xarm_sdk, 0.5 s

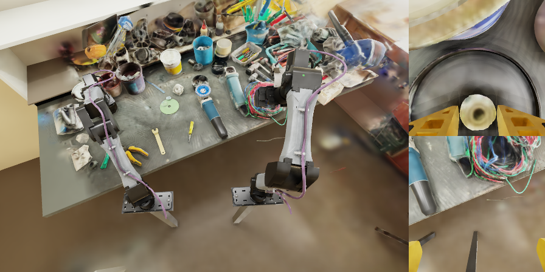R 269 -277 308, 44 1 -90, -1 -100 -2, 93. L 507 488 27, 36 26 -90, 60 -80 0, 28. Camera -197 -13 925, 48 -1 -88, -6 -100 -2
right.set_servo_cartesian([269.3, -277.2, 307.8, -178.8, -26.3, -1.4])
right.set_gripper_position(849)
left.set_servo_cartesian([506.6, 488.2, 26.5, 179.8, -26.4, 36.8])
left.set_gripper_position(252)

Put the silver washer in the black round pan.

right.set_servo_cartesian([269.2, -277.2, 307.9, -178.8, -26.3, -1.3])
right.set_gripper_position(850)
left.set_servo_cartesian([507.0, 490.0, 23.2, 179.4, -26.9, 36.9])
left.set_gripper_position(0)
